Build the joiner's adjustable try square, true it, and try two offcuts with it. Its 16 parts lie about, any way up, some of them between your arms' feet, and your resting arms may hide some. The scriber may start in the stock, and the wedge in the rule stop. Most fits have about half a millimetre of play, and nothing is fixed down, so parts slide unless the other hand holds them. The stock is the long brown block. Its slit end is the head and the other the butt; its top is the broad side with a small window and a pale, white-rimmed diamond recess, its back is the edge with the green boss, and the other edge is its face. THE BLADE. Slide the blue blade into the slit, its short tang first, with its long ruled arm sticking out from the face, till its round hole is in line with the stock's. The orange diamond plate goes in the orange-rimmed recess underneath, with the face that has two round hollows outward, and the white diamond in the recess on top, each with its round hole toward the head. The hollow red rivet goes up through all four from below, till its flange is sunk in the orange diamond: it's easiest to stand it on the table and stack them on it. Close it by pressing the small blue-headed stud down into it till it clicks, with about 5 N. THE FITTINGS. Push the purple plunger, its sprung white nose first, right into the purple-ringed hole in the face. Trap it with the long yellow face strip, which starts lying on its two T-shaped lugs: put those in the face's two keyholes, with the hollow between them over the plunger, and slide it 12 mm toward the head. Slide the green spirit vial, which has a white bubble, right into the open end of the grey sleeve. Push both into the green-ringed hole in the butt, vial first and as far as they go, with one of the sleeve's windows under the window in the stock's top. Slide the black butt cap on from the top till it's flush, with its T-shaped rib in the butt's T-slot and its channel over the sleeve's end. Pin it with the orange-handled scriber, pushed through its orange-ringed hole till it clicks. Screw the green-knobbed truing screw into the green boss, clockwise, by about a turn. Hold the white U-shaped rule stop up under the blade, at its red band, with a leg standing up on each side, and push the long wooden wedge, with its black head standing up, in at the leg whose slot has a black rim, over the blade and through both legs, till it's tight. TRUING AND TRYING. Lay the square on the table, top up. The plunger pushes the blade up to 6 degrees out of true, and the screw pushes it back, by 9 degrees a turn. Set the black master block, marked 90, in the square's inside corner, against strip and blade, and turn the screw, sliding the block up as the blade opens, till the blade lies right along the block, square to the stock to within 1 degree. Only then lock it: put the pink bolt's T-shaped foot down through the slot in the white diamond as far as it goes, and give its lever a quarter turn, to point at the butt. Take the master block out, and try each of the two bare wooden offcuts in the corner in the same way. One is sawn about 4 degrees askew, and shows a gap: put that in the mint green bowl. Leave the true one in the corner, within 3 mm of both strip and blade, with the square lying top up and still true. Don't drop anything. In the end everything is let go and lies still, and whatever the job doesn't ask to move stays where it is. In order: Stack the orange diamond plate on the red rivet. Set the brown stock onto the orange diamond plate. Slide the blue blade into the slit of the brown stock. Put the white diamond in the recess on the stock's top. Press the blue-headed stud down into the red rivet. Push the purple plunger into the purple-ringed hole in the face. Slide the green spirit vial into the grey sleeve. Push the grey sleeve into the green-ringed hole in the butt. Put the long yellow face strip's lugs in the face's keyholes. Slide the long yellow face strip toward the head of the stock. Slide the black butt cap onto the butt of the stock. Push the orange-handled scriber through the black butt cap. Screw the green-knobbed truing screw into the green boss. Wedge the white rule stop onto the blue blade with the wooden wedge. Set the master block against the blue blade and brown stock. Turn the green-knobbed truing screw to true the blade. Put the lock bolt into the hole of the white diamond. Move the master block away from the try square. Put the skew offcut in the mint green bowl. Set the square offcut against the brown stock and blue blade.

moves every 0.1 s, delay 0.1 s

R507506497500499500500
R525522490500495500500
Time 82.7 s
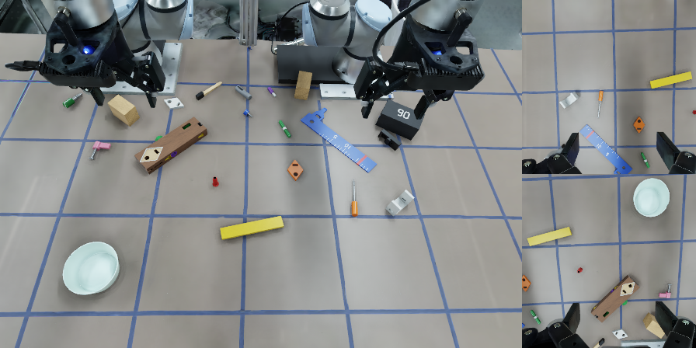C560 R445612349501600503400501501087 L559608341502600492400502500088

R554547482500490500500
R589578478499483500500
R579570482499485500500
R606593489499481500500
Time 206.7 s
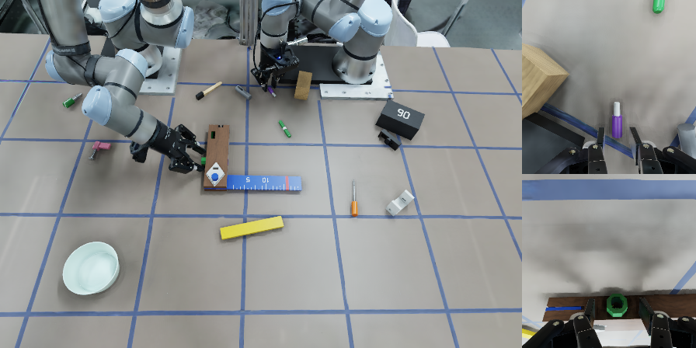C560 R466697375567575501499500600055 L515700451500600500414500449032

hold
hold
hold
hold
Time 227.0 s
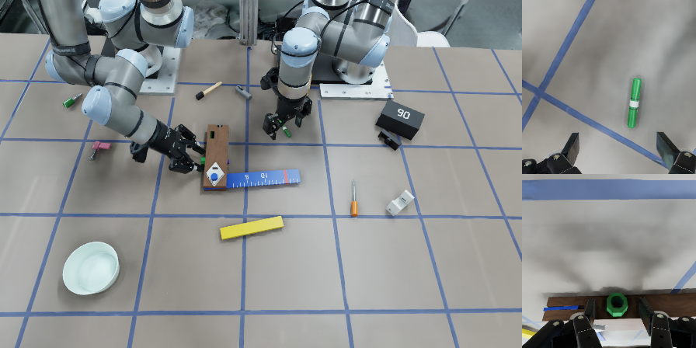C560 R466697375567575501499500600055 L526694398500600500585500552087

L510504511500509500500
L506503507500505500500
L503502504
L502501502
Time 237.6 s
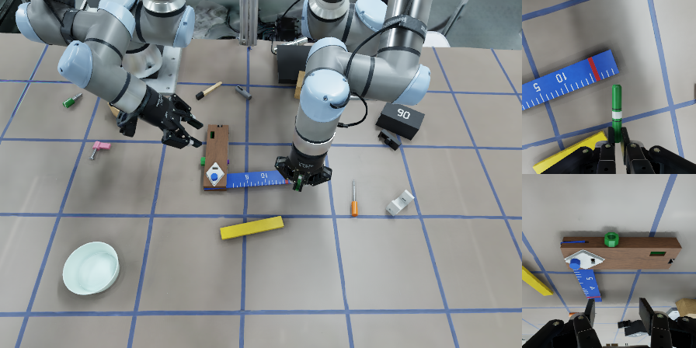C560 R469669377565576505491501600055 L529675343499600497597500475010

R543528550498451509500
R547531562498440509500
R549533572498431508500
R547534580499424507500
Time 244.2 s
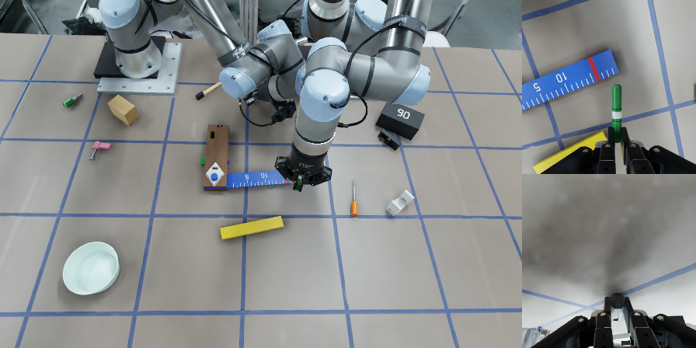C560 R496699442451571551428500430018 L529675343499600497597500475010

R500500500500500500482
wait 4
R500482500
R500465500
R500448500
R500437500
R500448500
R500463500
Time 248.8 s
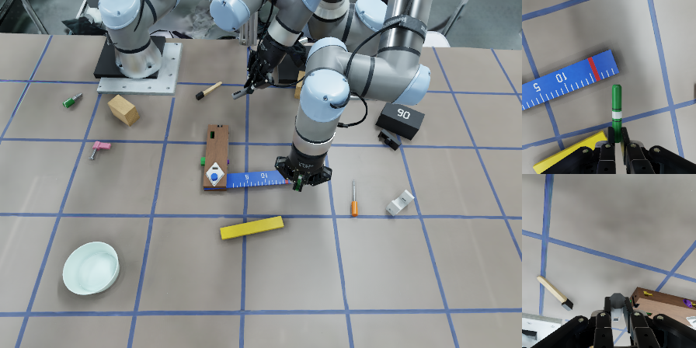C560 R497676425456589486534502406018 L529675343499600497597500475010

R501498499
hold
hold
R501500499500499500490
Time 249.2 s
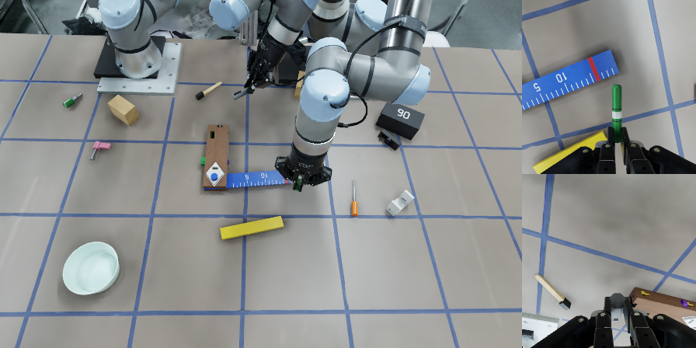C560 R497675424457589485536501407018 L529675343499600497597500475010

R501503497499494500490
R503506493498487500490
R505510489496479500490
R506512485494472501490
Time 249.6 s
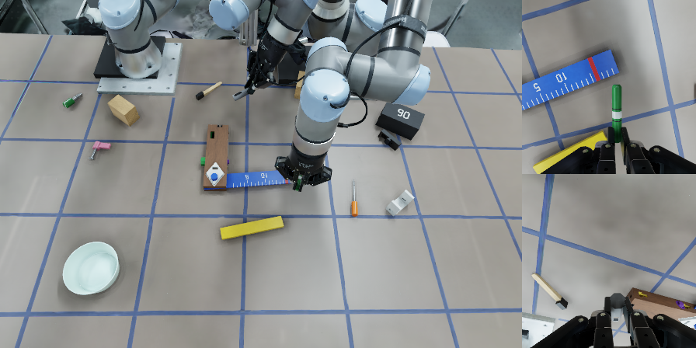C560 R497676423458589481542500409018 L529675343499600497597500475010

R507512483492465502490
R507510482490461504490
R506507482489458507490
R505503483487457509490
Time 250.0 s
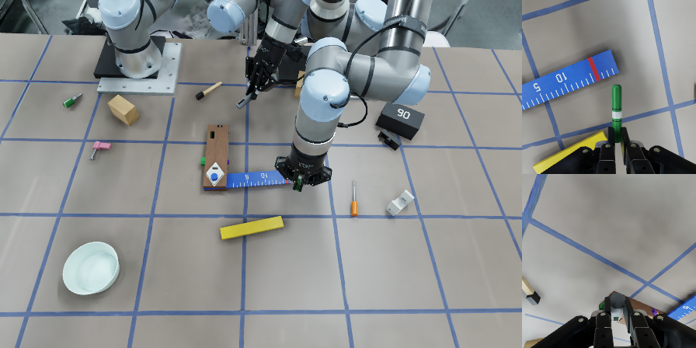C560 R499678419464587465563496423018 L529675343499600497597500475010

R503498485486458511490
R501494488486460512490
R498491491486464512490
R496489494487469512490
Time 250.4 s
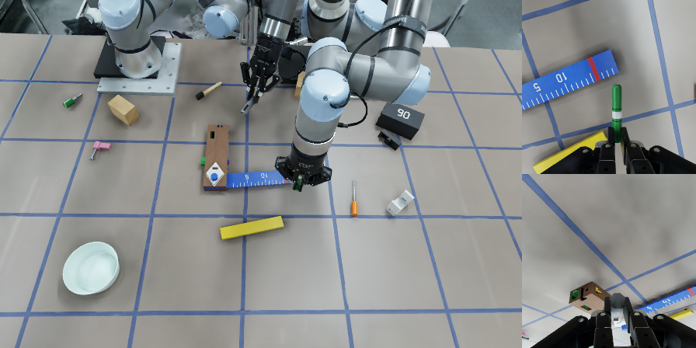C560 R500678415474579445587494450018 L529675343499600497597500475010

R495490496489476510490
R496492498491483508490
R497495499494489506490
R498498500497494504490
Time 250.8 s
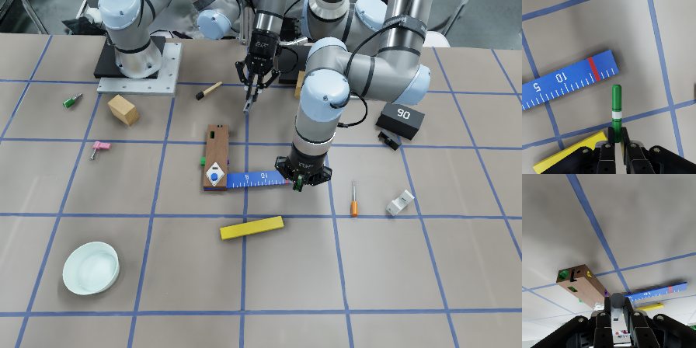C560 R499675414481570432596499472018 L529675343499600497597500475010

R498500500498497502490
R499501500
hold
hold
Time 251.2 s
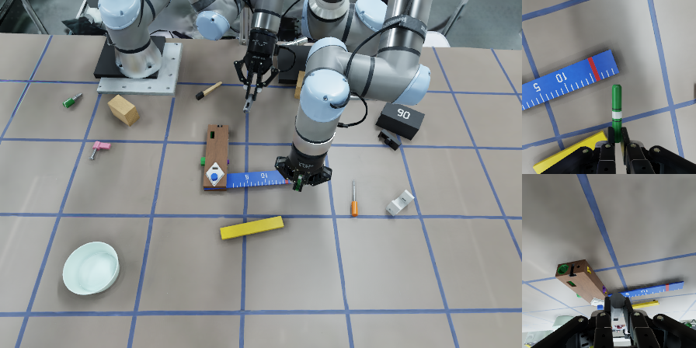C560 R499674414482569430597500475018 L529675343499600497597500475010

hold
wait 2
L486500510
L453499538
L415499576
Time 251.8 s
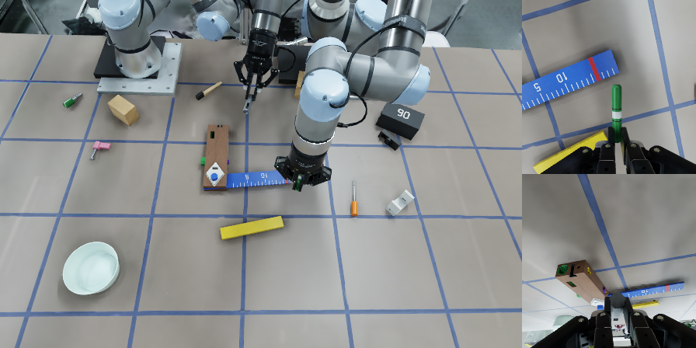C560 R499675414482569430597500475018 L528675343499600498597500475010

L422498570
L405498598
L430499576
L428499591
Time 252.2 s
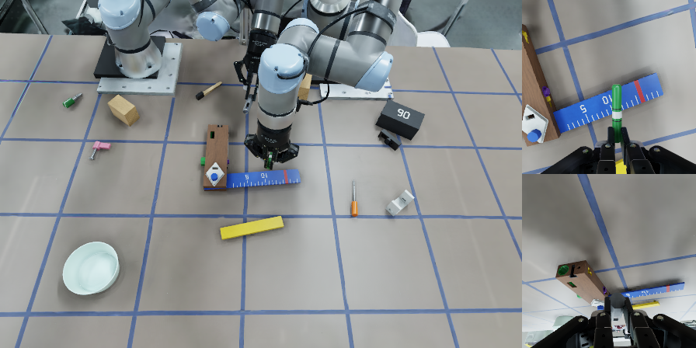C560 R499675414482569430597500475018 L509675361499600498597500475010

L441499582
L457499563
L472499542
L485500523
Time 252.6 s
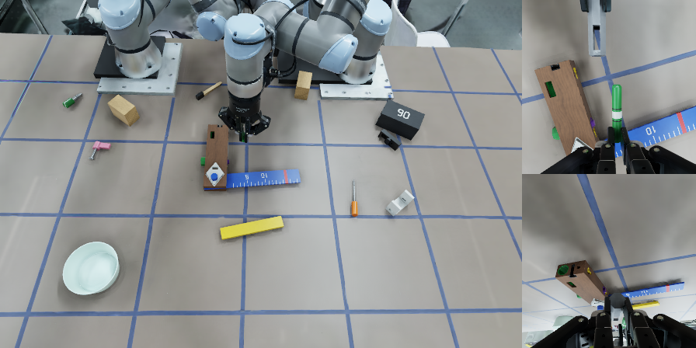C560 R499675414482569430597500475018 L493675381499600498597500475010

L493500511
L497500505
L499499502
hold
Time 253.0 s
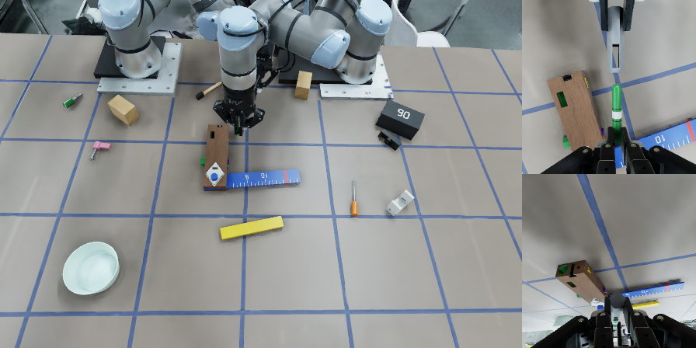C560 R499675414482569430597500475018 L491675384499600498597500475010

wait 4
L500501501
L501501502
L501501503
L501501503
L500500504
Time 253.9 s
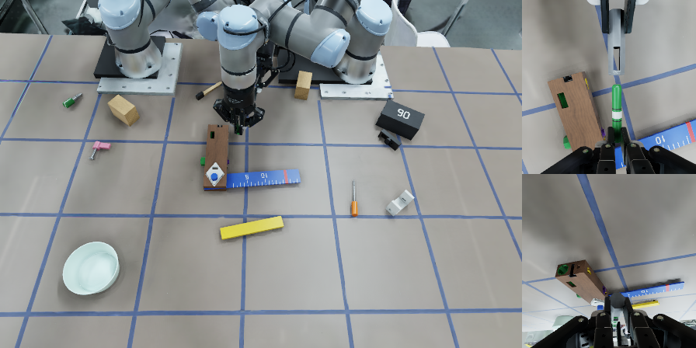C560 R499675414482569430597500475018 L492675385499600497597500475010

L500500504
L500500504
L500500504
L500500504
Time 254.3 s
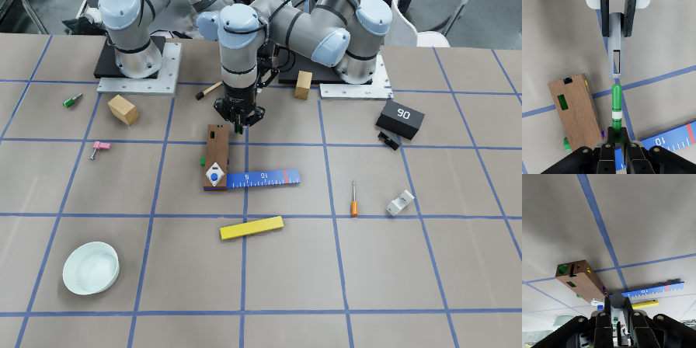C560 R499675414482569430597500475018 L492675385499600497597500475010

L500500504
L501501504
L501501504
L501501505
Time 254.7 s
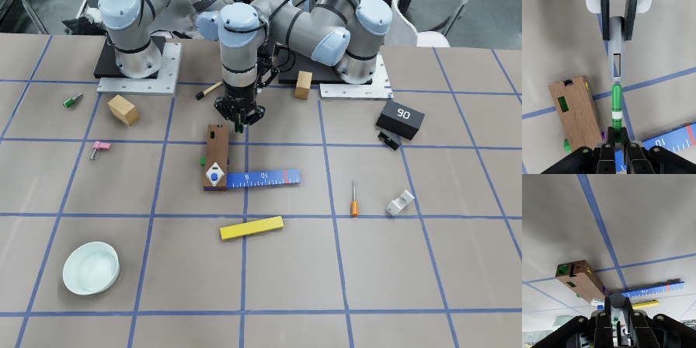C560 R499675414482569430597500475018 L492675386499600497597500475010

L500500505
L500500505
L500500504
L501500504
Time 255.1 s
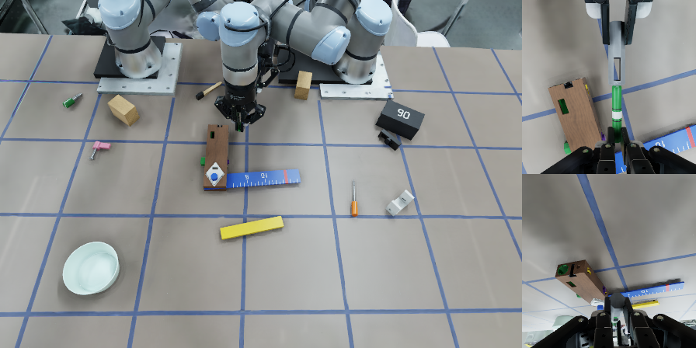C560 R499675414482569430597500475018 L492675387499600497597500475010

L501500504
L501501505
L501501505
L501501505
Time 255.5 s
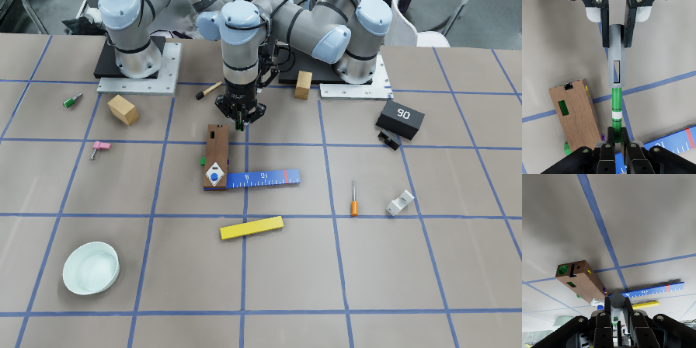C560 R499675414482569430597500475018 L492675388499600497597500475010

L501501505
L501501505
L501501505
L501501505
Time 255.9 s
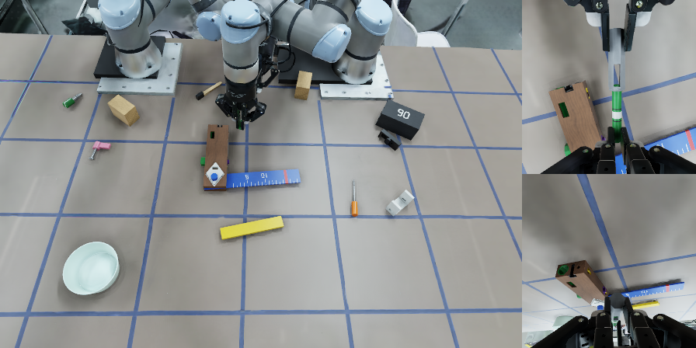C560 R499675414482569430597500475018 L492675389499600497597500475010

L501501505
L501501505
L501501505
L501501505
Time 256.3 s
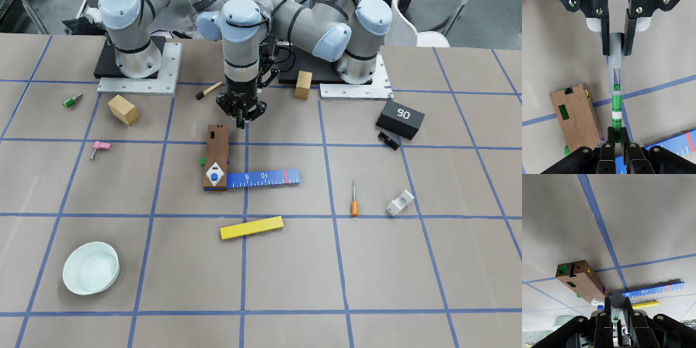C560 R499675414482569430597500475018 L493675390499600497597500475010

L501501505
L501501505
L501501505
L501500505
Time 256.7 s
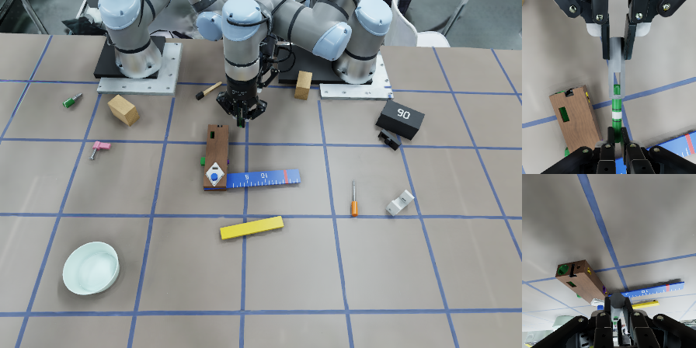C560 R499675414482569430597500475018 L493675391499600497597500475010

L501500505
L501500505
L501500505
L501501505
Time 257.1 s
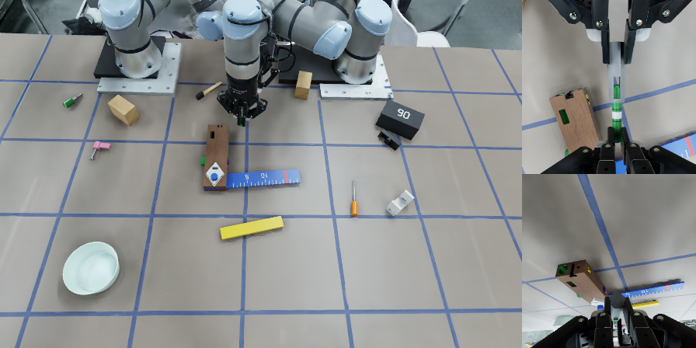C560 R499675414482569430597500475018 L493675392499600497597500475010

L501501505
L501501504
L501501504
L501500504
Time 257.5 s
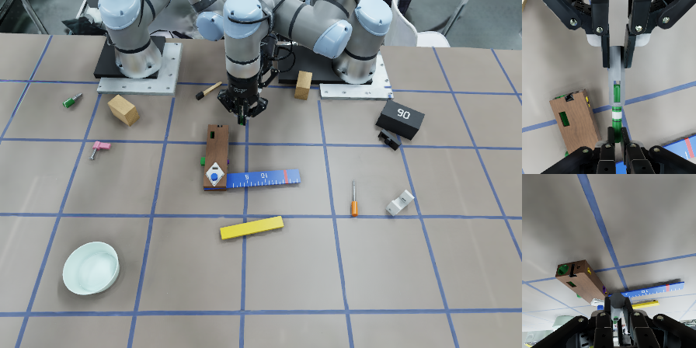C560 R499675414482569430597500475018 L494675393499600497597500475010

L501500504
L501500505
L501500505
L501500505
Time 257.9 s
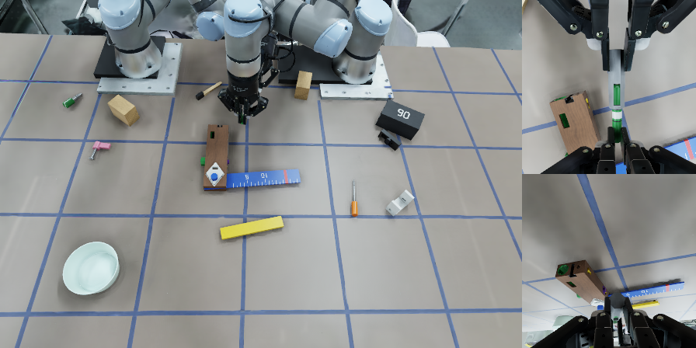C560 R499675414482569430597500475018 L494675394499600497597500475010

L501501505
L501501505
L501501504
L500500504
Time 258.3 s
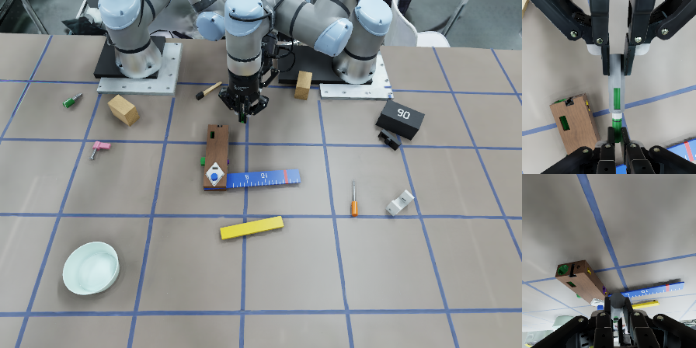C560 R499675414482569430597500475018 L494675395499600497597500475010

L501500504
L501500504
L501500505
L501500505
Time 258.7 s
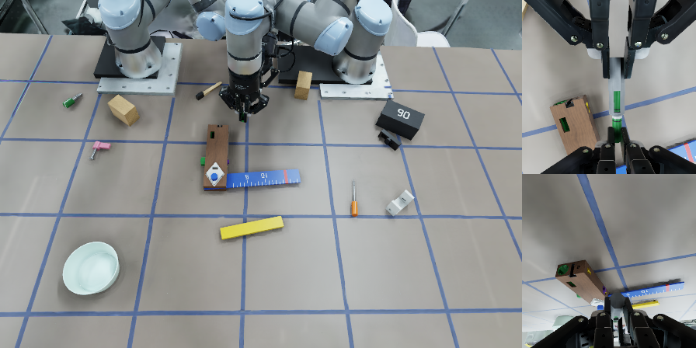C560 R499675414482569430597500475018 L494675396499600497597500475010

L501500505
L501501505
L501501504
L500501504
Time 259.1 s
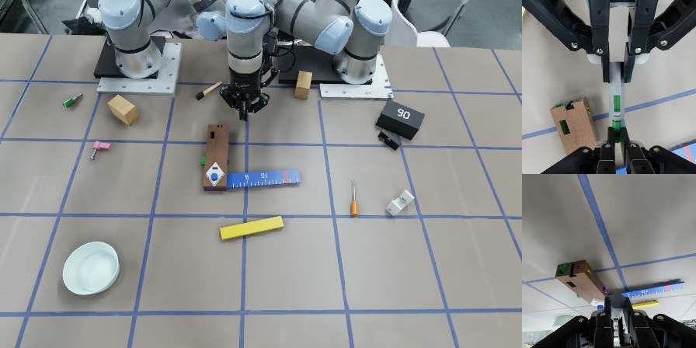C560 R499675414482569430597500475018 L495675397499600497597500475010

L500500504
L501500505
L501500505
L501500505
